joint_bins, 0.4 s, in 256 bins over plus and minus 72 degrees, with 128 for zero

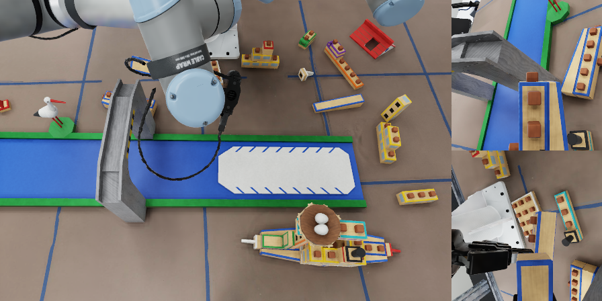R joints 44 -19 73 -162 142 -58, 403 -56 260, -71 -13 -69, 70 -27 -67, 32. L joints -4 -124 -111 -113 -56 15, 319 -46 178, 60 -39 -70, -78 -9 -62, 14. Camera 845 -9 791, -42 7 -91, 8 100 5

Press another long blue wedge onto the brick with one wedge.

125 124 129 134 130 135 1 128 128 128 128 128 128 0
